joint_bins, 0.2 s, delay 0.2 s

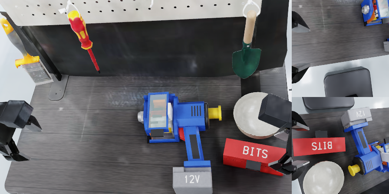R joints -39 -54 66 -74 -16 14 51, 460 -310 104, 11 43 -90, 97 -23 1, 65. L joints -55 58 -81 -99 6 28 -59, 428 247 168, -2 -26 -96, -100 9 -1, 66. Camera 154 -200 856, 49 23 -84, 12 -97 -19

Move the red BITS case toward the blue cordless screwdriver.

126 130 130 137 131 117 133 157 128 128 128 128 128 128 128 158
